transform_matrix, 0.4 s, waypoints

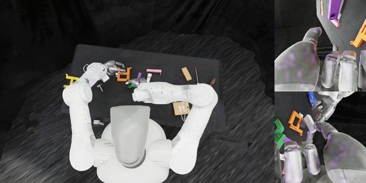R 444 32 226, 28 79 -54, -34 61 72, 14, tips -41 -84 195, -41 -105 196, -24 -78 98, -3 -82 92, 18 -87 80. L 568 91 136, -16 -89 -43, 73 19 -66, 52, tips -50 63 200, -49 125 200, -25 75 101, -5 78 96, 15 80 86. Camera 42 -27 1288, 30 1 -96, 2 -100 -1
right matrix: -0.898 -0.335 0.284 0.444 0.024 0.608 0.794 0.032 -0.439 0.720 -0.538 0.226; gripper: 0.014; thumb: -0.041 -0.084 0.195; index: -0.041 -0.105 0.196; middle: -0.024 -0.078 0.098; ring: -0.003 -0.082 0.092; little: 0.018 -0.087 0.080
left matrix: -0.662 0.731 -0.163 0.568 0.423 0.185 -0.887 0.091 -0.618 -0.656 -0.432 0.136; gripper: 0.052; thumb: -0.050 0.063 0.200; index: -0.049 0.125 0.200; middle: -0.025 0.075 0.101; ring: -0.005 0.078 0.096; little: 0.015 0.080 0.086

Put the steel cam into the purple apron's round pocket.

right matrix: -0.892 -0.046 0.450 0.453 0.353 0.553 0.755 0.003 -0.283 0.832 -0.477 0.230; gripper: 0.000
left matrix: -0.432 0.840 -0.329 0.555 0.707 0.089 -0.701 0.064 -0.559 -0.536 -0.632 0.155; gripper: 0.047; thumb: -0.049 0.065 0.199; little: 0.015 0.081 0.086
